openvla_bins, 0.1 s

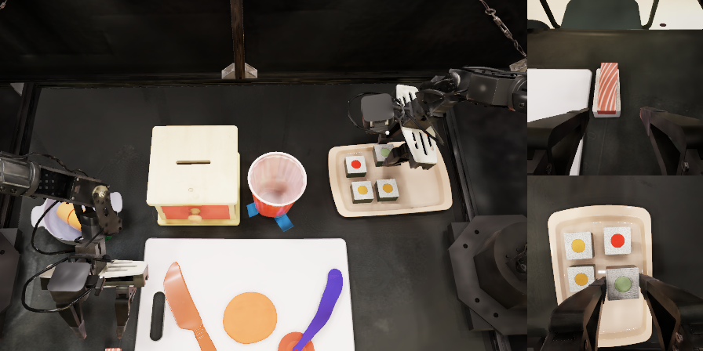R 223 -42 918, -35 44 83, -9 -90 44, 36. L -250 241 768, 1 99 16, -100 1 -3, 49. Camera 866, 2 -44 -90

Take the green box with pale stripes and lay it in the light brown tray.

128 131 135 128 128 129 94 133 135 130 128 128 128 224
